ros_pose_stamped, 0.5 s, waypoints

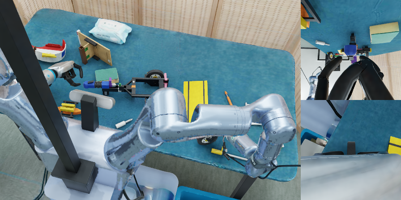R 254 -337 70, -24 47 -85, 89 46 0, 24, tips -7 98 113, -25 116 140, -25 80 84, -39 82 69, -57 80 62. L 352 214 96, 15 -82 -55, 98 18 1, 34, tips 28 92 117, 56 119 141, 46 80 85, 53 84 62, 67 80 48. Camera -353 -277 1058, 57 15 -80, 27 -96 1
right_pose: {position: {x: 0.2544, y: -0.3366, z: 0.0699}, orientation: {x: -0.499, y: -0.821, z: -0.145, w: 0.235}}
right_gripper: {position: 0.0236}
right_thumb: {thumb_x: -0.0068, thumb_y: 0.0980, thumb_z: 0.1125}
right_index: {index_x: -0.0246, index_y: 0.1165, index_z: 0.1397}
right_middle: {middle_x: -0.0246, middle_y: 0.0805, middle_z: 0.0836}
right_ring: {ring_x: -0.0392, ring_y: 0.0820, ring_z: 0.0691}
right_little: {little_x: -0.0567, little_y: 0.0800, little_z: 0.0616}
left_pose: {position: {x: 0.3520, y: 0.2139, z: 0.0962}, orientation: {x: 0.565, y: 0.676, z: -0.301, w: 0.365}}
left_gripper: {position: 0.0344}
left_thumb: {thumb_x: 0.0275, thumb_y: 0.0920, thumb_z: 0.1168}
left_index: {index_x: 0.0562, index_y: 0.1194, index_z: 0.1409}
left_middle: {middle_x: 0.0462, middle_y: 0.0799, middle_z: 0.0847}
left_ring: {ring_x: 0.0531, ring_y: 0.0842, ring_z: 0.0618}
left_little: {little_x: 0.0668, little_y: 0.0802, little_z: 0.0483}

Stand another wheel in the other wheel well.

right_pose: {position: {x: 0.2546, y: -0.3360, z: 0.0736}, orientation: {x: -0.499, y: -0.821, z: -0.145, w: 0.235}}
right_gripper: {position: 0.0000}
right_thumb: {thumb_x: -0.0051, thumb_y: 0.1000, thumb_z: 0.1076}
right_index: {index_x: -0.0239, index_y: 0.1110, index_z: 0.1372}
left_pose: {position: {x: 0.3520, y: 0.2139, z: 0.0963}, orientation: {x: 0.566, y: 0.675, z: -0.301, w: 0.365}}
left_gripper: {position: 0.0409}
left_index: {index_x: 0.0561, index_y: 0.1191, index_z: 0.1408}
